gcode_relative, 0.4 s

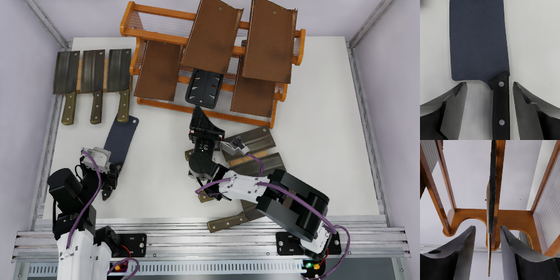R 377 32 168, 98 -21 1, 0 -1 -100, 31. L 244 324 56, 84 -20 -51, -29 -95 -11, 53. Camera 56 15 885, 31 -2 -95, -1 -100 1

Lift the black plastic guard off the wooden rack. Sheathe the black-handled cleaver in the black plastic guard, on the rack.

T1 G91 G1 X31.4 Y-6.8 Z-1.8 A0.2 B0.0 C-0.1 S30.3
T2 G91 G1 X-8.1 Y-3.5 Z-25.2 A-2.1 B6.5 C-0.2 S53.0
